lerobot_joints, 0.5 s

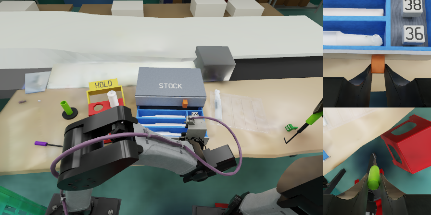R joints -39 85 110 -87 -6 -10, 222 -394 312, 43 -21 -88, -45 -89 -1, 17. L joints -72 111 64 -23 -57 -65, 235 -93 44, 86 8 -51, 8 -100 -1, 18. Camera -69 -6 628, 64 3 -77, 7 -100 2
{"right_j1.pos": -39.1, "right_j2.pos": 84.9, "right_j3.pos": 110.4, "right_j4.pos": -87.4, "right_j5.pos": -6.0, "right_j6.pos": -10.2, "right_grip.pos": 19, "left_j1.pos": -72.4, "left_j2.pos": 110.8, "left_j3.pos": 64.3, "left_j4.pos": -23.2, "left_j5.pos": -57.4, "left_j6.pos": -65.5, "left_grip.pos": 21}

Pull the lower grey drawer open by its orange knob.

{"right_j1.pos": -39.1, "right_j2.pos": 84.9, "right_j3.pos": 110.4, "right_j4.pos": -87.4, "right_j5.pos": -6.0, "right_j6.pos": -10.2, "right_grip.pos": 0, "left_j1.pos": -73.2, "left_j2.pos": 109.8, "left_j3.pos": 64.0, "left_j4.pos": -24.8, "left_j5.pos": -56.3, "left_j6.pos": -66.4, "left_grip.pos": 0}
